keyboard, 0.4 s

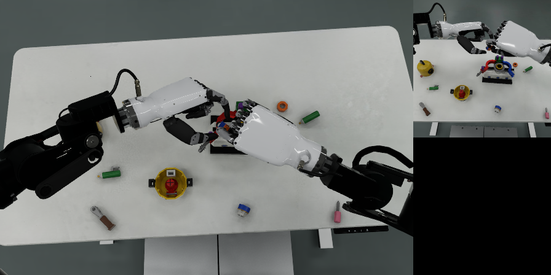R 34 648 214, -67 72 17, -69 -69 20, 8, tips -41 132 185, -46 164 204, -49 122 151, -69 128 142, -89 134 133. L 26 653 228, 82 42 -38, 54 -36 76, 34, tips 37 94 198, 41 163 211, 44 111 155, 65 115 148, 87 119 142. Camera 959, 0 95 30, 100 0 0

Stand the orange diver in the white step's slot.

R> x8 L> a7 r3 w3 z6
